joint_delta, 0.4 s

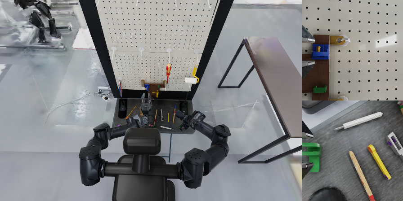R joints -51 -48 82 -77 -37 41 28, 463 -301 46, 15 22 -96, 83 -56 0, 41. L joints -45 16 -82 -71 34 -26 65, 590 7 331, 97 0 26, 0 -100 1, 31. Camera -149 -43 1369, 55 1 -83, 3 -100 1

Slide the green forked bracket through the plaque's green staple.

R507517502528504487500501 L500500500500500500500499
